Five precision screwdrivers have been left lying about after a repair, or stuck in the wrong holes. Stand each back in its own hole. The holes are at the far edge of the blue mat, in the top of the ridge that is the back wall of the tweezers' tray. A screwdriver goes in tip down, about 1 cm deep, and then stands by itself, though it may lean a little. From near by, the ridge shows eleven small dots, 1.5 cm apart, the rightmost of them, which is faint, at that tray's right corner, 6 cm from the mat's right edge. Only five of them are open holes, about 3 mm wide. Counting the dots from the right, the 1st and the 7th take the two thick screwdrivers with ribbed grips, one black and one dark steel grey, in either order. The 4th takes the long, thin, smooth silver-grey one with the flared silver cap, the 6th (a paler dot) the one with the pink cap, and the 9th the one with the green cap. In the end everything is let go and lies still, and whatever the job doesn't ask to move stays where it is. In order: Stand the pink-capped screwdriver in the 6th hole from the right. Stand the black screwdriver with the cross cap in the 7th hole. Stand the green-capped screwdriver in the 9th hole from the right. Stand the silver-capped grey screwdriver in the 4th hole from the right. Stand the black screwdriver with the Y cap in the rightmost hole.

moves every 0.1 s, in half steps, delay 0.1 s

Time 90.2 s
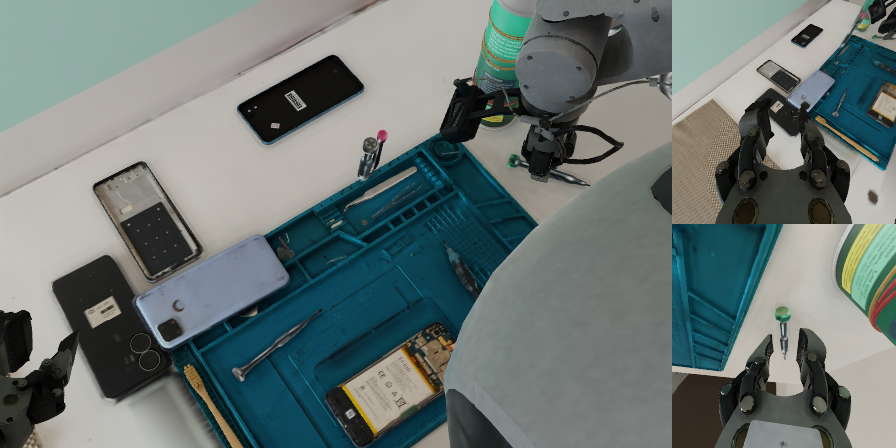C561 R566715386514599505535491593034e626614376 L433675321527542587595501470034e435590216

R498506499
R500506500e491492506
R500506500e490490507
R500500500
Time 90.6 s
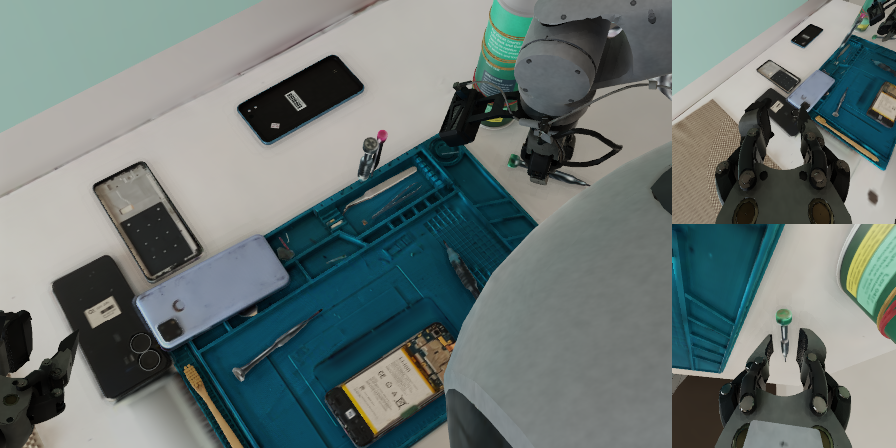C561 R566715386514599505535491593034e625614377 L433675321527542587595501470034e435590216

hold
hold
hold
R500502500500500500482
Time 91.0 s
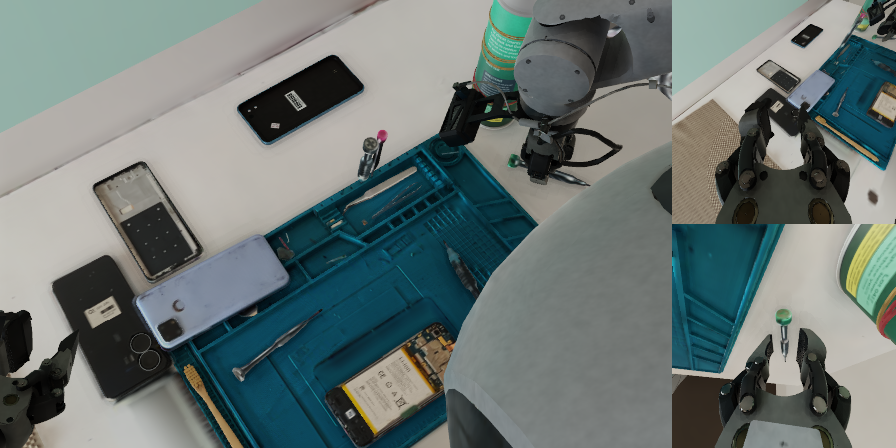C561 R566715386514599505535491593034e625613377 L433675321527542587595501470034e435590216

R500502500500500500482
R500502500500500500473
R500502500500500500482
R500502500500500500490
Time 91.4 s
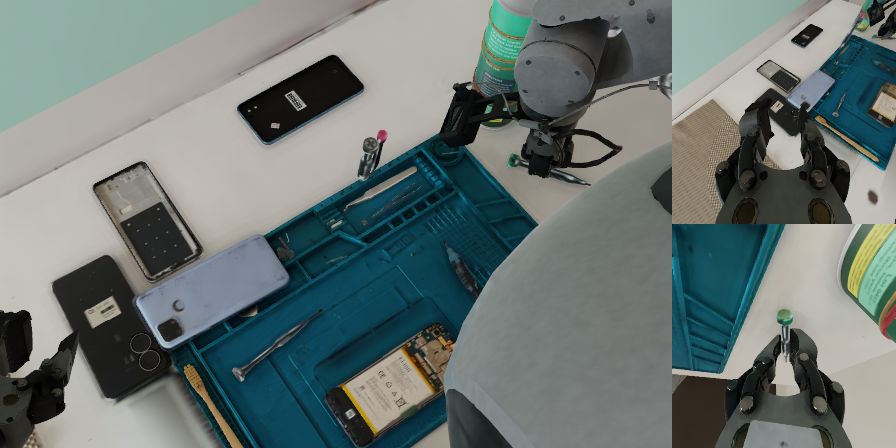C561 R566716386514599505535491593011e625613377 L433675321527542587595501470034e435590216

R500502500500500500490
R500502500500500500490
hold
hold
Re495492504
Re495492504
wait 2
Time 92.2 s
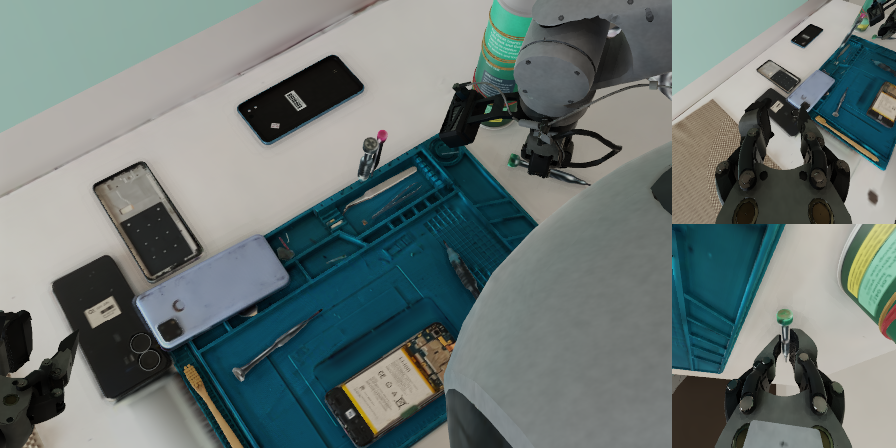C561 R566716386514599505535491593011e625612377 L433675321527542587595501470034e435590216

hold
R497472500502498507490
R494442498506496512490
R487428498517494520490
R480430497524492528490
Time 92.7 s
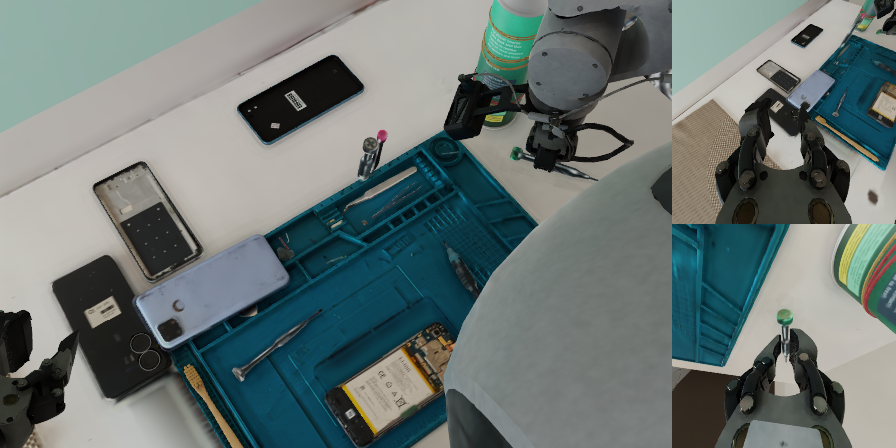C561 R564707386505599511533487594011e630609376 L433675321527542587595501470034e435590216

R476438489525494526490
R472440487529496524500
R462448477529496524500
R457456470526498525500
